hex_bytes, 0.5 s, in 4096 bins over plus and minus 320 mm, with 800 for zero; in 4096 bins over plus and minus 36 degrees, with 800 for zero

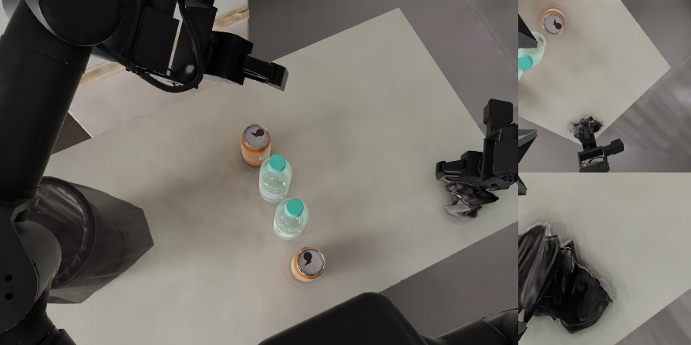R 447 1010 264, -1 100 0, 98 1 -20, 106. L 1 615 316, 56 82 14, 79 -47 -40, 77. Camera 1050, 0 96 27, 100 0 0

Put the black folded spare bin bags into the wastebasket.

7FD80383780080080000F800800800800800800446
